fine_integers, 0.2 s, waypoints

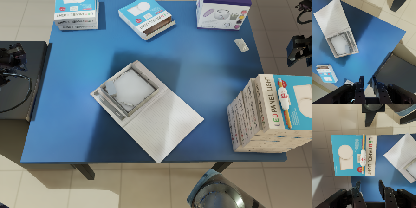R 367 -375 396, 25 0 -97, 4 100 1, 44. L 376 312 344, 45 -8 -89, -38 88 -27, 22. Camera 1 -1 854, 48 -5 -88, -2 -100 4
36694,-37470,39606,594,28840,99,4404,37634,31150,34382,-6149,26211,-2532,2162

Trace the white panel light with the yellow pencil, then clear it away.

36695,-37551,39224,609,29382,113,4367,37661,29912,32881,-7504,25973,-3141,2173
